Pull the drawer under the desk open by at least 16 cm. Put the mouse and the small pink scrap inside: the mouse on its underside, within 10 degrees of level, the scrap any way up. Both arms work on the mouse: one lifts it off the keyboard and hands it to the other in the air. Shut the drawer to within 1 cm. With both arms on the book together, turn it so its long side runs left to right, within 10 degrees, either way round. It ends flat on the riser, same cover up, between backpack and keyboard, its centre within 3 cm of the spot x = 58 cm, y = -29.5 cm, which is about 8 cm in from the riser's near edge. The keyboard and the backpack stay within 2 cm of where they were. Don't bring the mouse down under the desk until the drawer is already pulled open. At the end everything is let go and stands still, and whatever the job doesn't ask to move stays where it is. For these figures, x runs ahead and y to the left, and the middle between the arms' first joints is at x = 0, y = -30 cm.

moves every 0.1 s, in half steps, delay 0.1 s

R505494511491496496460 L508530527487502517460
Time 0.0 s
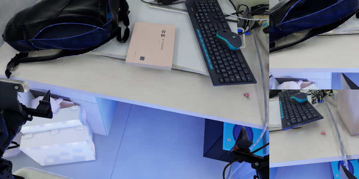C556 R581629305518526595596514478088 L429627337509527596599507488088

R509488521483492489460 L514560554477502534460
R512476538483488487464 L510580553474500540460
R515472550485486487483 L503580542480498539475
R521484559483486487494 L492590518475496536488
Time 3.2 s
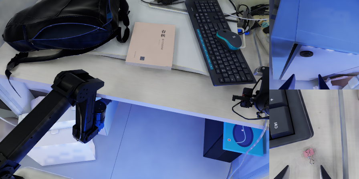C556 R599654349511573568599501483039 L446701383464523590541591493032

R509526523503510497500 L508498529504512499500
R508518519504506499500 L507498523502510500500
R509512514 L506500517502506500500
R506510511 L505500513
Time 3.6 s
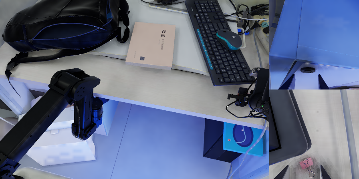C556 R600659352515572567598500478039 L447700388470521593542591493032

R506506507 L504502509500504500500
R505502503 L504502509
R504500501 L504500509
L504500507
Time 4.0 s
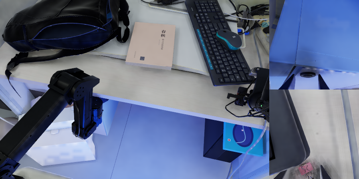C556 R600660353515572568597501478039 L447700389471521593541591493032

L504500507
L504498507
L504498507
L504498507
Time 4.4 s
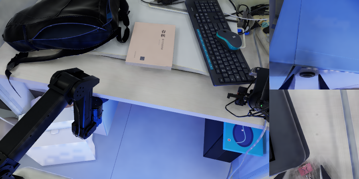C556 R601660353515572568597500477039 L447701389470521593541591492032

L506498507
L506498507
R500502500500500500461 L506498507502504500469
R500502500500500500461 L506498507502504500469
R500502498498500500476 L506494507503502497482
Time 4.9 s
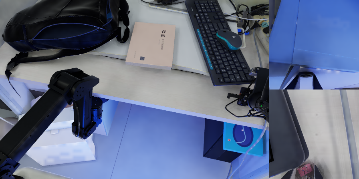C556 R601660354516572568597500477021 L447701389471521593540591492019

R500500498498500500485 L506494507503502497482
R500500498498500500485 L506494507503502497482
R500502498498500500485 L505494505
L505494505
L506494507
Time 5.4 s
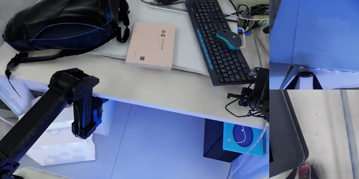C556 R601660354516572568597500477016 L447701389471521593540591492020

L506494507
L505494505
R498488490 L504494499
R494476481 L503494493
R492460471 L500494484502500498490
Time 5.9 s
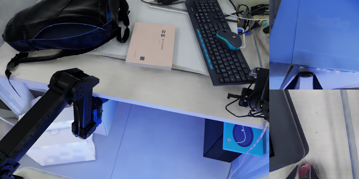C556 R600659352515573567597500477016 L447701389471521593540591492020

R493450469 L496494472502496498490
R492446465 L494492464502492498490
R490448465 L493492460500490498490
R493470479 L493492460500488498490
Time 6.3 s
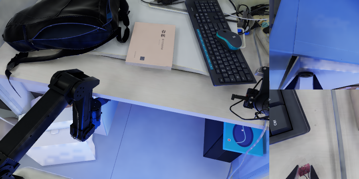C556 R599650346516573567597500477016 L446701386471522593540591491020

R496488493 L494492462500488498490
L494492462500486500490
R498496502 L494492462500486500490
R499494504 L493492460500486500490
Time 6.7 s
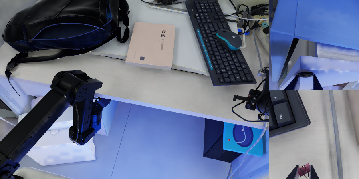C556 R598649343516573566597500476016 L445701380466525591541591490020

R499494504 L493492460502488500490
R499494504 L496492472502490500490
R499496504 L499492484504494499490
R501498504 L500492492
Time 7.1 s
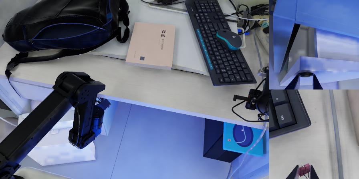C556 R598648343515573567597501477016 L444701376462526589540591491020

L501492494
L501492494
L501492494
L501492494
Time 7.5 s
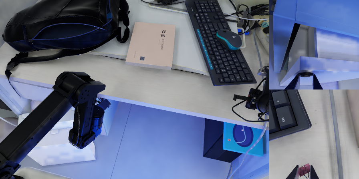C556 R598648344515572567597501477016 L444701375462526589540591491020

L501492496
L501492496
L500492498
L500492500
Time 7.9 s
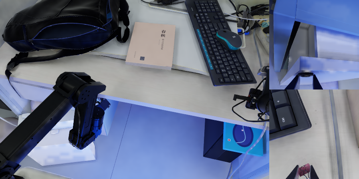C556 R598648344515572567597501477016 L444701375462526589540591491020

L502492500
L502492500
R479498498 L500492498503498497540
R459496499 L499492496503498497540
R434494498 L488496509487514507540
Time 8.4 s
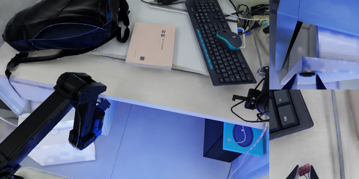C556 R596648344515572567598500478016 L444700374461524589542591494036

R423492496 L473510524467532519540
R417494494 L470514529461544527528
R416494492 L477516526463550527514
R416494492 L483516516466556524500
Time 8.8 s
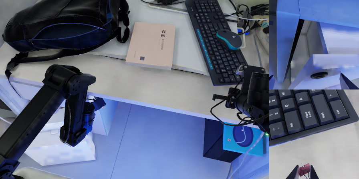C556 R580647344514572568598500480016 L440698378474533591531592476087

R416494492 L483516508468558523500
R417494494 L487518497472560522500
R420492499502506500490 L494520489474562520500
R419496503500506500490 L496530480475558518500
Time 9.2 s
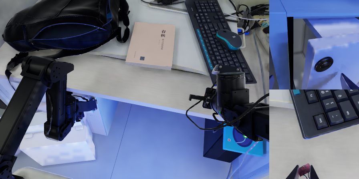C556 R563645343513572568598500480016 L436698380498544590508590456088

R420498507500506498490 L499538476476556513500
R421498511500506498490 L507554496483538508500
R421498515500506498490 L513560520490520502500
R421500515500506498490 L510568510490508502500
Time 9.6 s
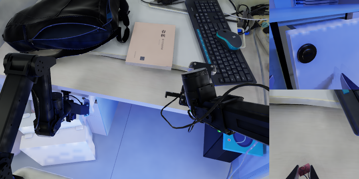C556 R546645346513572568598500481016 L436702382517549585490587452088

R421500515500506498490 L504572489488506501500
R423500515500506498490 L500568482488504501500
R424498517500506498490 L498562480490504500500
R424500517500506498490 L496548470486504501500
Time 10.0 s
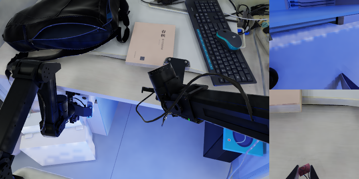C556 R529645350513572568598500480016 L437711383517550585488587451088

R423500515499506496490 L491538461482504502500
R425500514499506496490 L486538437472504504500
R423498515499506496490 L484540418462504506500
R426498516499506496490 L479536396452504506500
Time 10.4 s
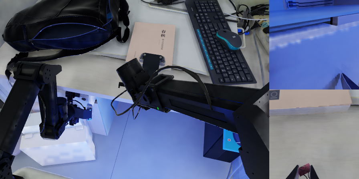C556 R512645354513572568598501480016 L436712380517552584488585450089

R425500514499506496490 L476534380444504508500
R434518516501504496490 L473530367442504508500
R444536516501504496490 L469528359442502508500
R467546516501504496490 L470524355444502508500
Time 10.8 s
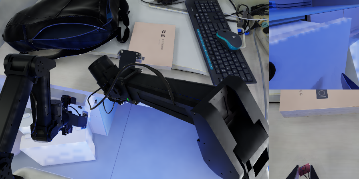C556 R496647358514572568598501480016 L433711365514569571484573433089

R482544512501504496490 L470522353446502508500
R494532511503504497490 L470518353452502506500
R496524509503504497490 L470512353454502506500
R496514509503504497490 L473506357458502505500
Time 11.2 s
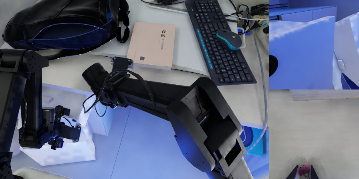C556 R492657360515573567598499479016 L428709346511582556480557420089

R497512507 L474502362460500505500
R499508504 L479502384466500501500
R501506504 L485504403471500500500
L493508430477502499500
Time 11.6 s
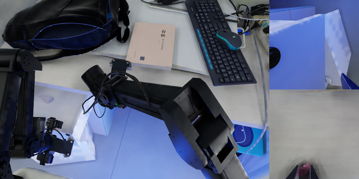C556 R491660361515573567598499479016 L423707329508589544479545413089

L499510447481502498500
R504498499 L501512457483502498500
R503498497 L501512459483500498500
R503498497 L501512459483500498500
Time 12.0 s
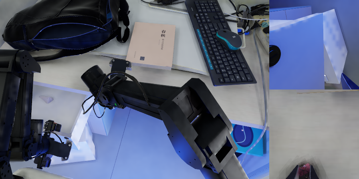C556 R491660362515572567598499479016 L423707328507590544478544413089

R504498499 L501512459483500496500
L502512461483500498500
L501510465484500500500
L502510471485500499500
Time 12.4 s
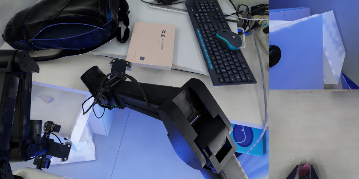C556 R491660361516572567598498478016 L423707326508590542479543412089

L501508477489500498500
L501506485
L501502494
hold
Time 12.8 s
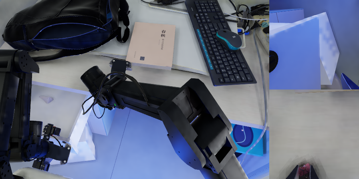C556 R491660361517572567598498478016 L423708323508593537479538410089

hold
hold
hold
R500500500500500500540 L504480509
R500500500500500500540 L506460517
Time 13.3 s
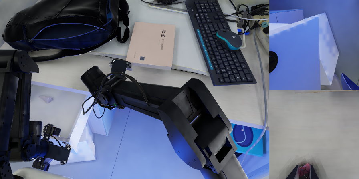C556 R491660361517572567598498478020 L423708322508593536479537409089

R500500500500500500540 L507418531507492496500
R500500500500500500540 L506386548513482493500
R500458480500500500531 L516382564519466484500
R501418459498500498517 L527394566519456475500
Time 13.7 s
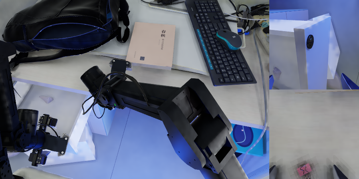C556 R492659360517572567597497478084 L425689328509591539488540409089

R512374469506496507500 L538408559517450468500
R524360487514492515500 L543414556517448464500
R565380496516480517500 L549420547514450460500
R591400494517470513500 L555422543514450460500
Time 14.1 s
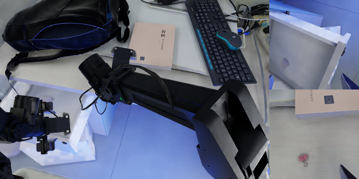C556 R495638356511570571598504481087 L431676332514588546518543412089

R609430484519458504500 L558430532508450459500
R613450475522450499500 L559436528503450458500
R611472474523444491500 L562448523497448460500
R608482478525442484500 L570456520494446462500
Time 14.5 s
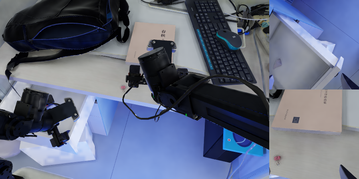C556 R520627351493563578600507503087 L441667333519586548550534420089

R609492513519442486500 L590446527498444464500
R610494544512444489500 L609434538504442464500
R613490549510452498500 L621418547514442460500
R611490541511456504500 L625408548519442457500
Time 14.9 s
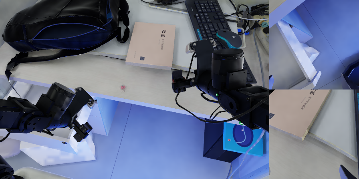C556 R545626355476557578595499530087 L457660333519586548575519437089

R614486532516462509500 L621402557525444456500
R615482528519466512500 L615400565527444455500
R606488542519472510500 L599432587524446462500
R594496557516476509500 L588464602520446469500
